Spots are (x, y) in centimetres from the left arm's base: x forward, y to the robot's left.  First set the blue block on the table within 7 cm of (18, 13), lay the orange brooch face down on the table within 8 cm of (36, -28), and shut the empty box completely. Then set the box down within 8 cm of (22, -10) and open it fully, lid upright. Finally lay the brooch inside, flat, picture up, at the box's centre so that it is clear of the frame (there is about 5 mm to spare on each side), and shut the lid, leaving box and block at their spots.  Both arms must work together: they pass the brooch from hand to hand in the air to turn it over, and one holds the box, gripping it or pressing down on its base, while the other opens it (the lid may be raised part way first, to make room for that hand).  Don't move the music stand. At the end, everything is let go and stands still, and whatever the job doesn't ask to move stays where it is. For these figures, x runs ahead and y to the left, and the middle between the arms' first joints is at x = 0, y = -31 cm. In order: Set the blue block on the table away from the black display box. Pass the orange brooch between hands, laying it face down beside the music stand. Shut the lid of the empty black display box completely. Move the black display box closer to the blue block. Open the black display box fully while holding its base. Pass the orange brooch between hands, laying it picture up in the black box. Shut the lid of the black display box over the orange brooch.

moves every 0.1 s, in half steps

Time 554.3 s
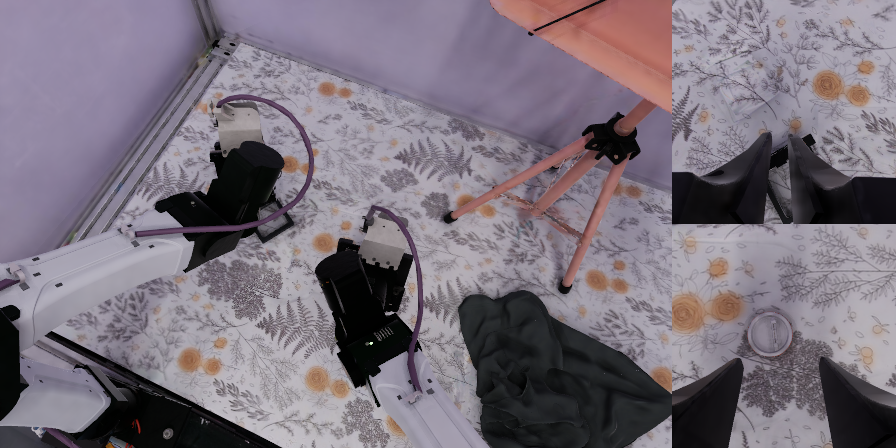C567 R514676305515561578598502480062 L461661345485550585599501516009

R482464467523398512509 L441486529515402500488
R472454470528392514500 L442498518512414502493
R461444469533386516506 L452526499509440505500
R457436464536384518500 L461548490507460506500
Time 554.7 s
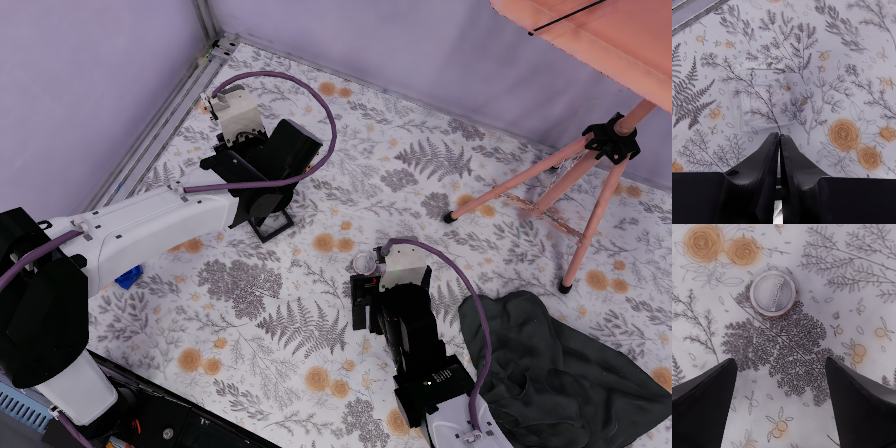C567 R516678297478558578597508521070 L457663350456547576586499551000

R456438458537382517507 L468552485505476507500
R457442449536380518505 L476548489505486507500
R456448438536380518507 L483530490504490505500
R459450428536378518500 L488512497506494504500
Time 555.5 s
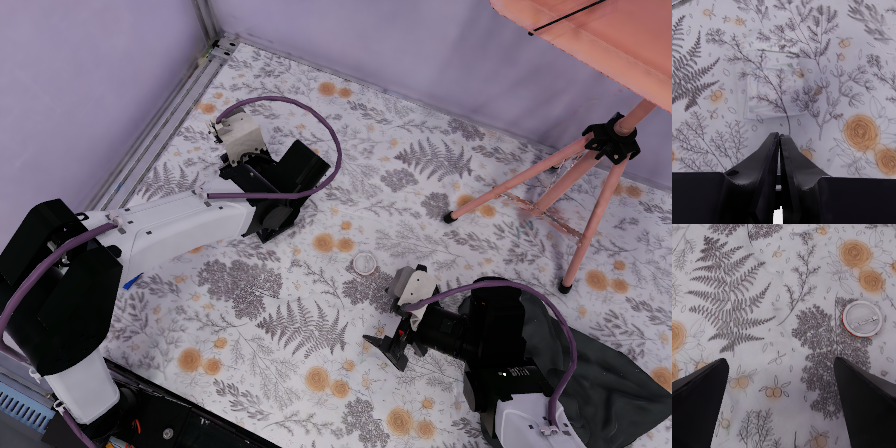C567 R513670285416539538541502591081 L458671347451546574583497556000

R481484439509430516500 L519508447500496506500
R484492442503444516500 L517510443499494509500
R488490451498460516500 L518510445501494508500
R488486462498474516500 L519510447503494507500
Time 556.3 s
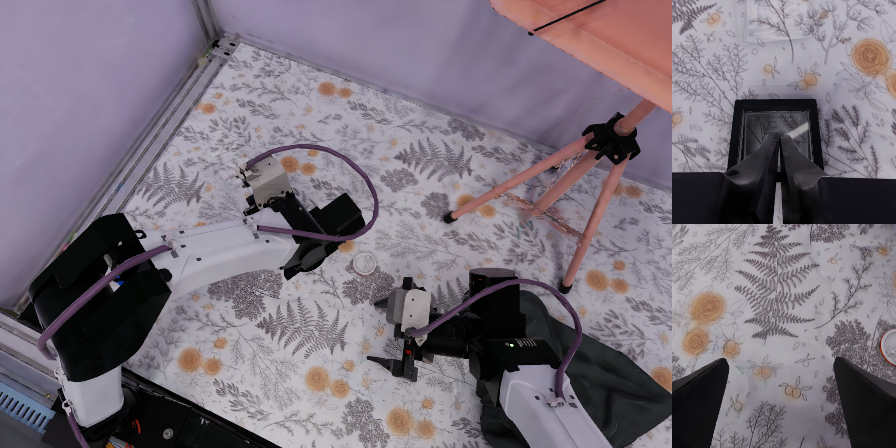C567 R511671278408537516516499599081 L467679332451547573582499557000

R494478492497492514500 L509520466506496508500
R494484492497494512500 L506516474506496508500
R492490492498496510500 L500506485505496507500
R493494494498496505500 L496506486
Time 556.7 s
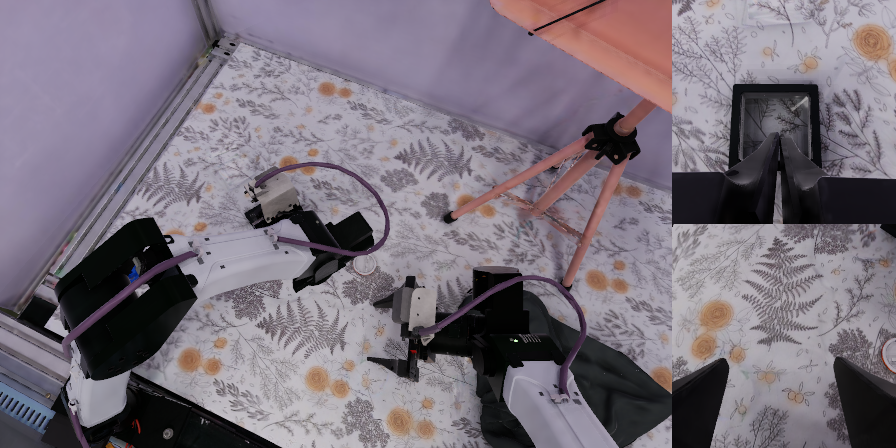C567 R511669277406533513514500599081 L469681330449544574582497558000

R497496497 L495506487
L495506487
L495506487496500506500
L495506489496500506500
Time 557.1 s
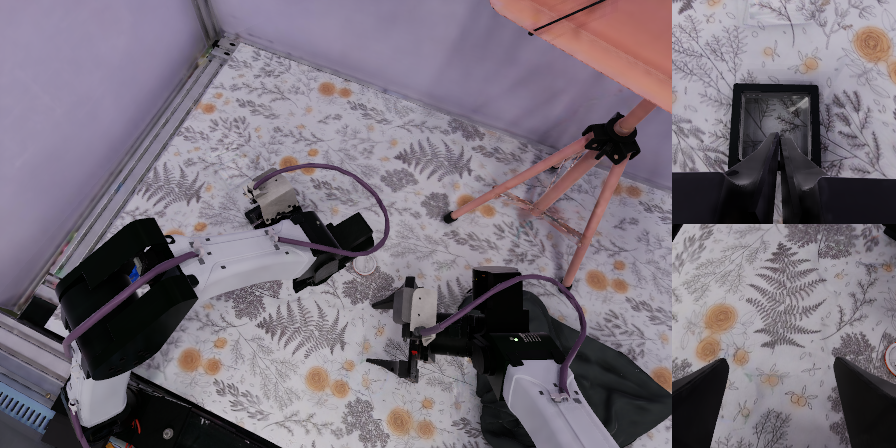C567 R511668277406531512513501599081 L469681329449543574581496559000

L495506489494502507500
L495506489494502507500
L496506491495500504500
L495506493
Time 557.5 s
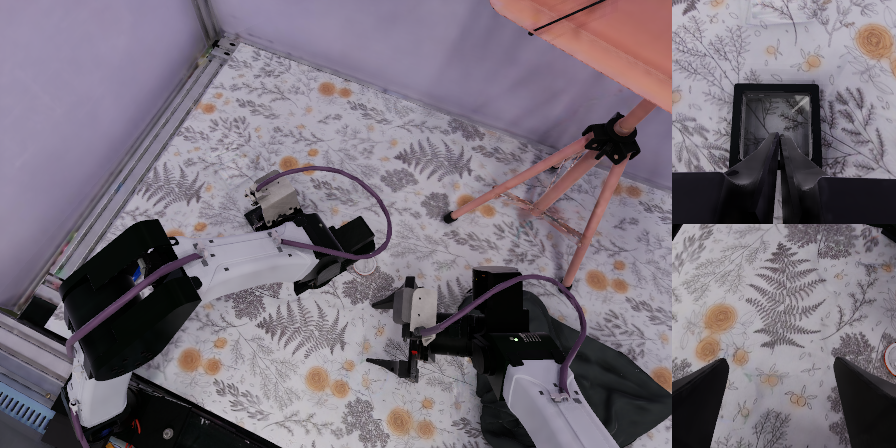C567 R511668277406531512513501599081 L469681329448542574581498558000

L496506495
L497506497
L497506497
L499506498
L499504498
L499504498
L499504498
L499504498
L499504498
L499504498
L499504498
L499504498
L500498496496502500500
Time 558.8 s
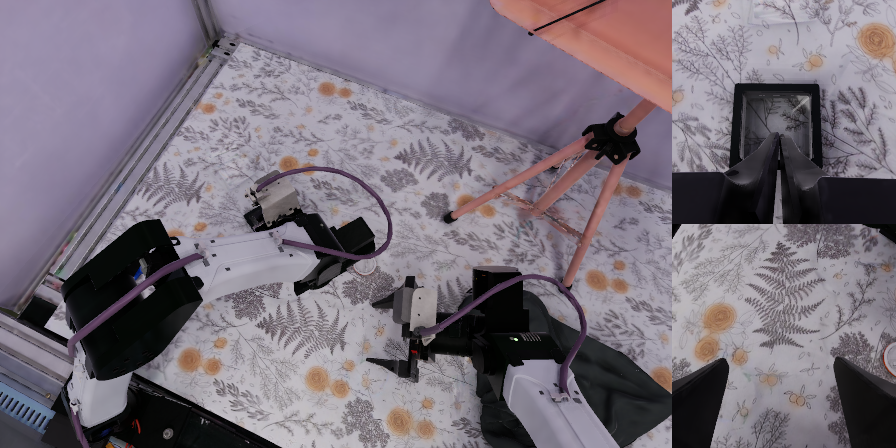C567 R511668277406531512513501599081 L469681328448542574581498558000

L500492496
L500468496
L500444496
L501418497
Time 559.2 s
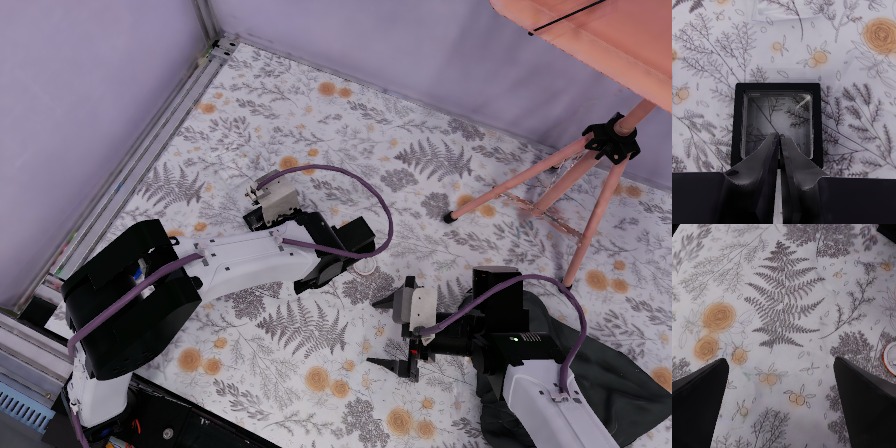C567 R511668277406532512513501599081 L468681327447545572581502559000

L501392502
L505380511506516498514
L506376519509528496508
L503394523508546494512
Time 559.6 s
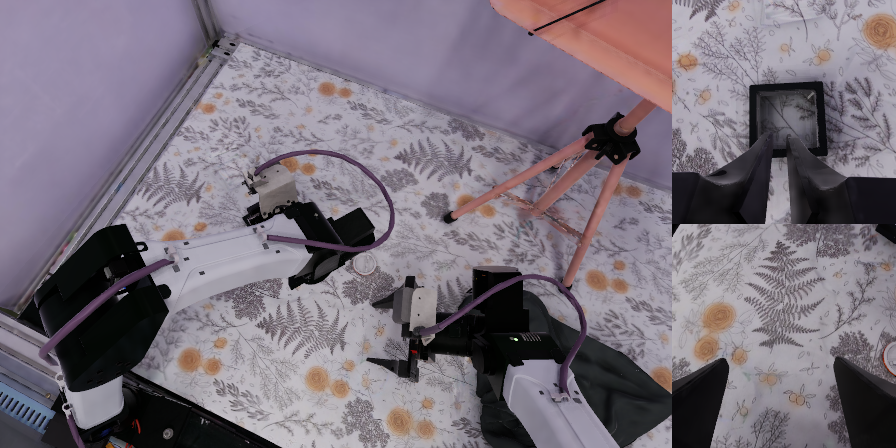C567 R511668277406532512513501599081 L468673324451550571585508553009

L505418526507558495500
L514438533505570496514
L524442546504578494510
L531438552505584491517
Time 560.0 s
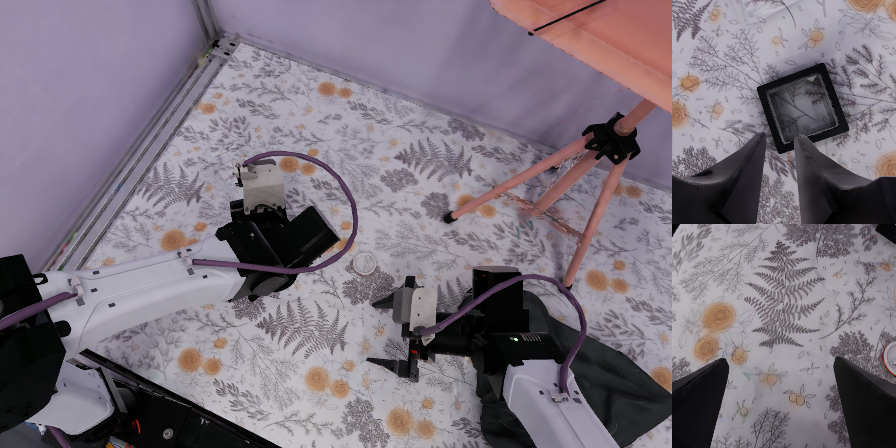C567 R511668277406532512513501599081 L464673322474559576596513523022

L535432552506586489511
L537434552508588488520
L538442549510590487513
L534460544510592487522
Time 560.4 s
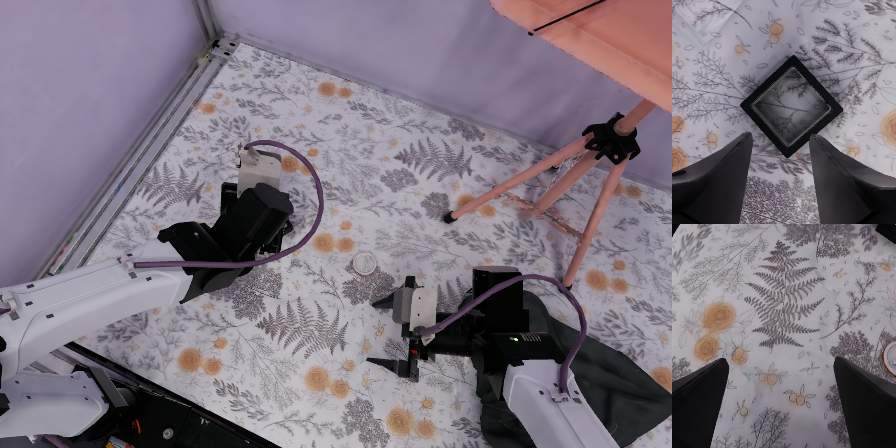C567 R511668277406532512513501599081 L465674324506569572598509483044

L532470541508592488514
L533472538510594487523
L536470539512594486514
L535476537513590486521
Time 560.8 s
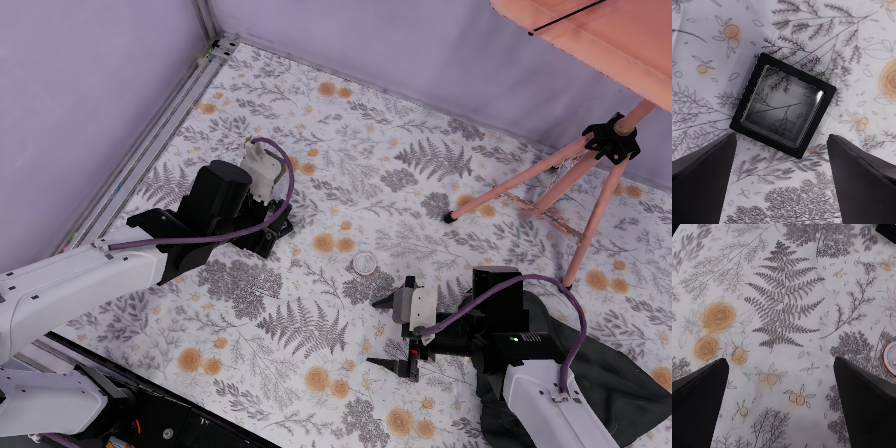C567 R511668277406532512513501599081 L464678325535576555584500446070

L530486535512588488512
L528478536517572489513
L531462541521558489505
L525458533522538491500
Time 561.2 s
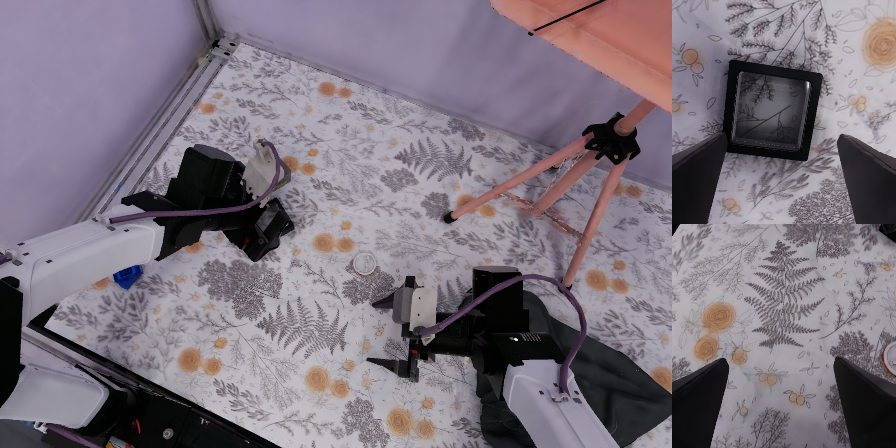C567 R511668277406532512513501599081 L466682326553576537563493423083

L520460531523522493500
L511460532521512493500
L508460535522506495500
L505460537522502495500
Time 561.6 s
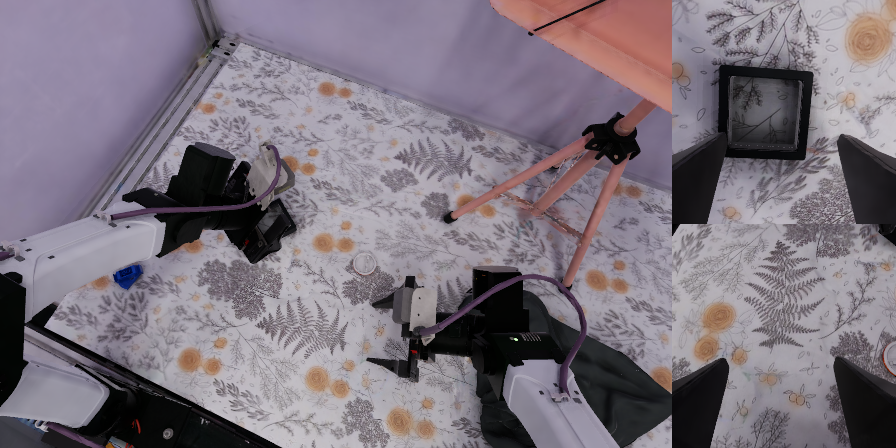C567 R511668277406532512513501599081 L467681325556576533558493419083

L506460539522500495500
L506462539521500493500
L507462536519500494500
L507466532517500495500
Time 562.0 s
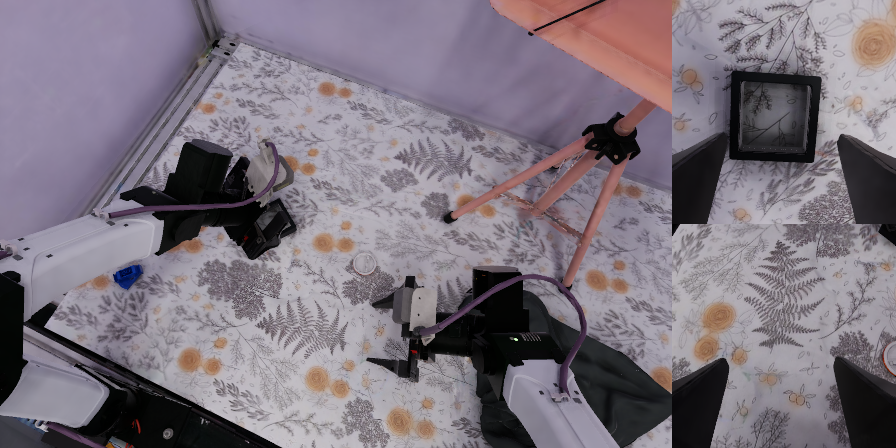C567 R511668277406532512513501599081 L467680327557574535557495418083

L507472521514500496500
L505480511509498496500
L500488504
L498494501
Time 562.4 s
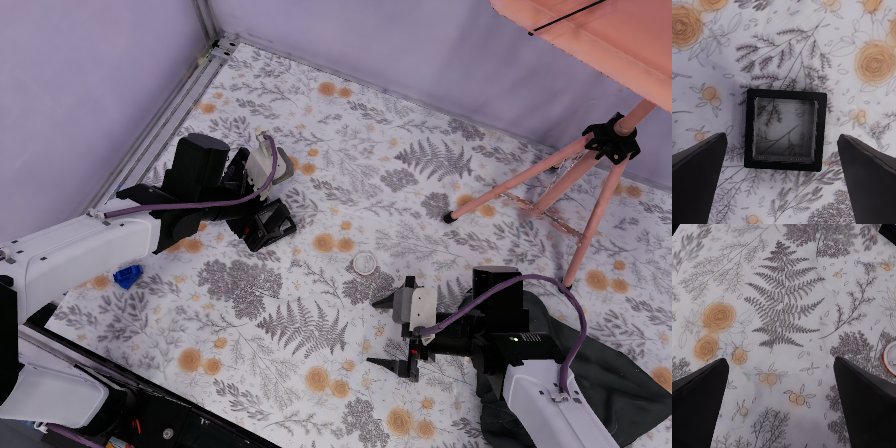C567 R511668277406532512513501599081 L468676330559570540557499418083

L497504497
L495510493
L495512493
L495512493
L495510493
L495510493
L495510493
L497510493
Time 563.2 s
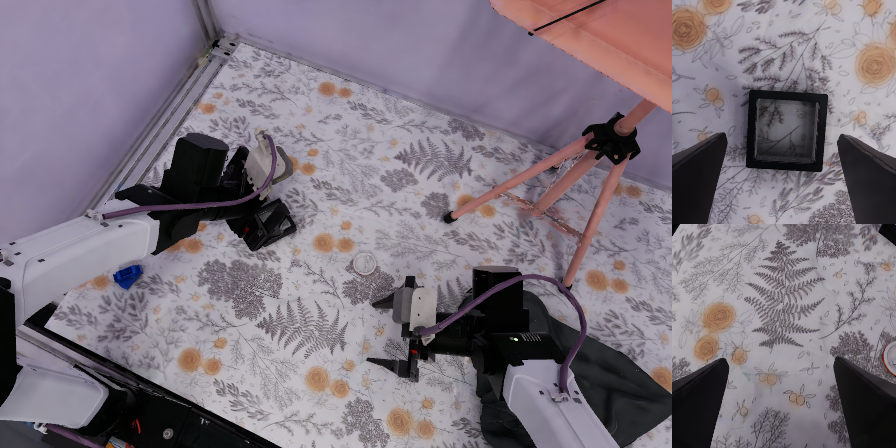C567 R511668277406532512513501599081 L468676330559570541557500418083

L498508494
L498504496
L501502497
L501502497
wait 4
L506512498498510501500
L509522496501518502500
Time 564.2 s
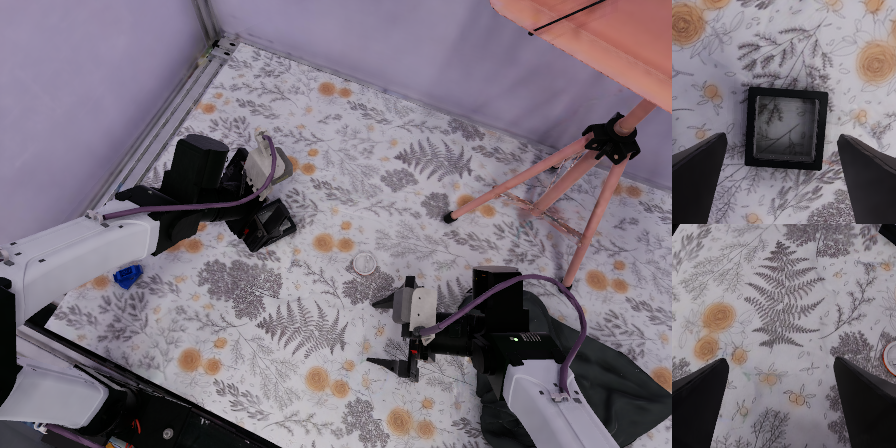C567 R511668277406532512513501599081 L468677330558570540557499418083

L510538498501516502500
L510552498500516500500
L510554498499512498500
L511548500503512497500
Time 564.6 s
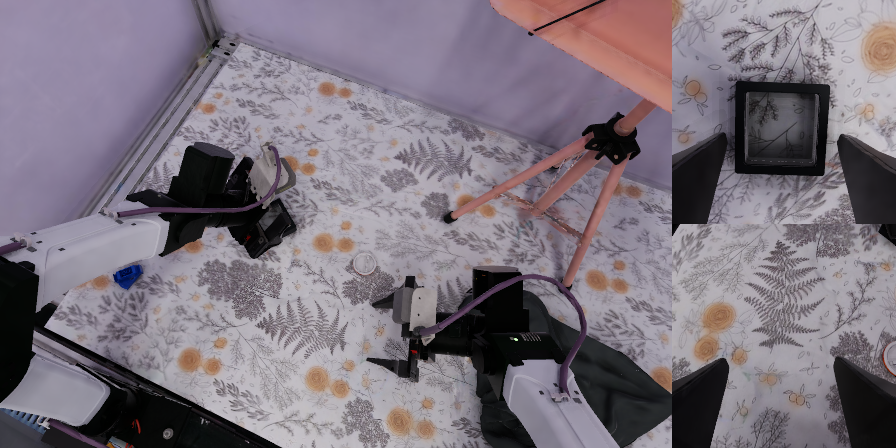C567 R511668277406532512513501599081 L467684328558573536555498416083

L511526506505510496500
L513510510508510494500
L514500512507508495500
L512500508507508495500
